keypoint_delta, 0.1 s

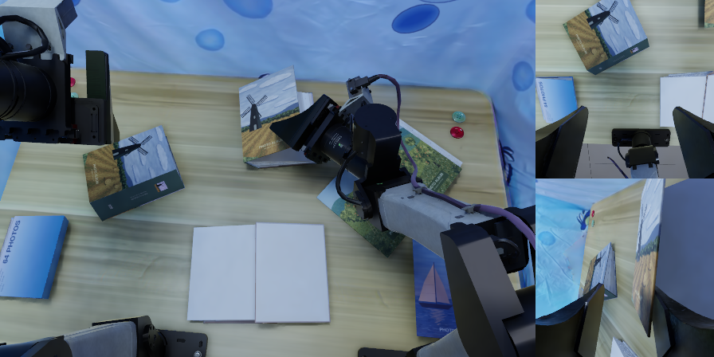R 10 610 336, -64 28 72, 51 85 12, 46. L -258 417 235, 3 88 47, 100 1 -8, 86. Camera 719, -4 93 37, 100 4 0

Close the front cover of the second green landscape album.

R511474496493485496496491506 L500500500504500500496500500
